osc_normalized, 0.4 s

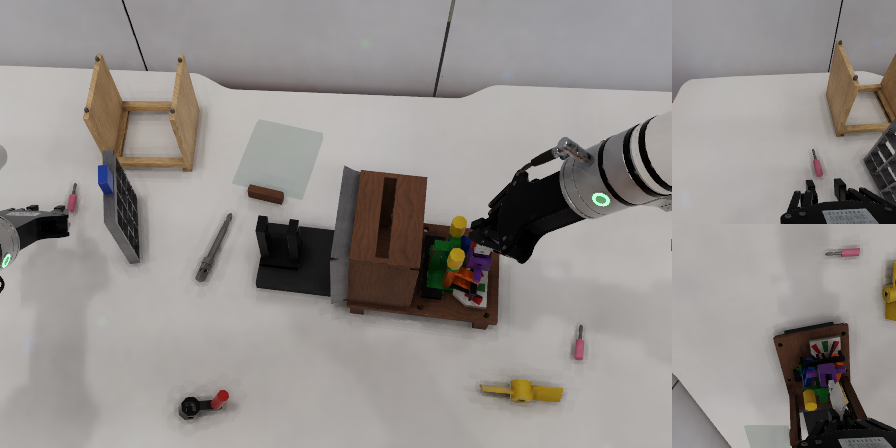R 414 -81 145, 12 48 -87, -97 23 0, 6. L 461 396 61, 62 5 -78, 3 -100 -4, 25. Camera 94 51 776, 46 2 -89, 4 -100 0

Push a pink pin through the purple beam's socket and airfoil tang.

[0.000, 0.000, 0.000, 0.000, 0.000, 0.000, 1.00, 0.049, -0.004, -0.040, -0.029, 0.002, 0.050, 0.21]
